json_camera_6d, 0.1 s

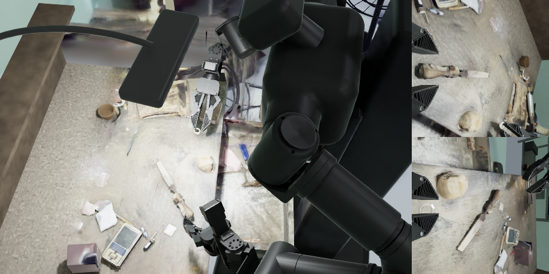R -27 -34 1357, -22 97 -5, -97 -22 10, 20. L -30 216 1144, -44 -25 86, 84 -44 30, 45. Camera 1174, 1 -56 -83
{"right": {"position": [-0.027, -0.034, 1.357], "rotation": [-0.083, -0.067, -0.994, -0.971, -0.219, 0.096], "gripper": 0.020}, "left": {"position": [-0.030, 0.216, 1.144], "rotation": [-0.304, -0.859, -0.411, 0.843, -0.444, 0.305], "gripper": 0.045}}

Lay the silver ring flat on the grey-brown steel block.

{"right": {"position": [-0.012, -0.060, 1.378], "rotation": [-0.122, -0.051, -0.991, -0.960, -0.247, 0.131], "gripper": 0.000}, "left": {"position": [-0.028, 0.216, 1.143], "rotation": [-0.305, -0.858, -0.414, 0.842, -0.446, 0.305], "gripper": 0.046}}
